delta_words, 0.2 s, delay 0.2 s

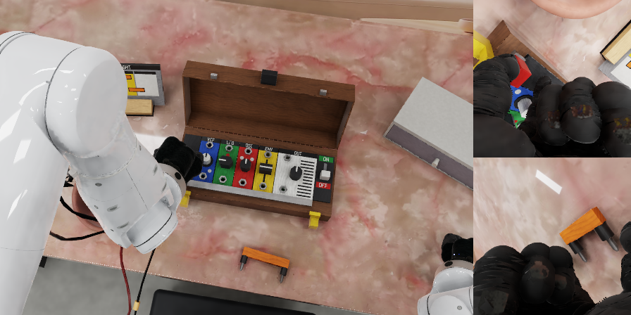R 457 933 144, 23 97 -12, -46 -1 -89, 68, tips -12 -104 205, -9 -192 204, 8 -122 129, 21 -120 123, 31 -118 111. L -120 887 329, 0 100 -1, 16 1 99, 34, tips -11 119 190, -10 168 192, -1 122 126, 9 123 120, 18 125 101. Camera 957, 0 93 38, 100 0 0

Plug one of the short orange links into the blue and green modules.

R down 8 away 1 close 26t512490498i509512498r500500500 L up 1 away 3 tipaway 0 open 1t500500500i500499500l500500500
